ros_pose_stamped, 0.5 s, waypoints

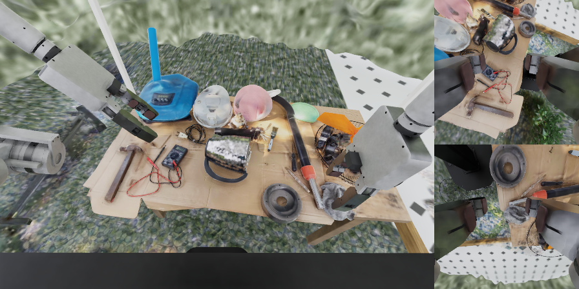R 317 -377 904, 0 0 -100, 97 -24 0, 101. L 492 212 1011, 0 -58 -81, -98 -18 13, 102. Base. Head 0 52. Camera 62 -2 1461, 62 0 -79, 0 -100 0
right_pose: {position: {x: 0.3173, y: -0.3766, z: 0.9043}, orientation: {x: 0.788, y: 0.616, z: 0.002, w: 0.000}}
right_gripper: {position: 0.1010}
left_pose: {position: {x: 0.4921, y: 0.2123, z: 1.0109}, orientation: {x: 0.744, y: -0.594, z: 0.192, w: 0.239}}
left_gripper: {position: 0.1020}
base: {forward: 0.0000, left: 0.0000, turn_left: 0.000}
head: {pan: 0.000, tilt: 0.910}

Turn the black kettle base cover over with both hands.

right_pose: {position: {x: 0.3314, y: -0.3388, z: 0.8612}, orientation: {x: 0.968, y: 0.251, z: 0.001, w: -0.003}}
right_gripper: {position: 0.0914}
left_pose: {position: {x: 0.5060, y: 0.1285, z: 1.0281}, orientation: {x: 0.484, y: -0.771, z: 0.350, w: 0.219}}
left_gripper: {position: 0.0897}
base: {forward: -0.0001, left: 0.0001, turn_left: 0.000}
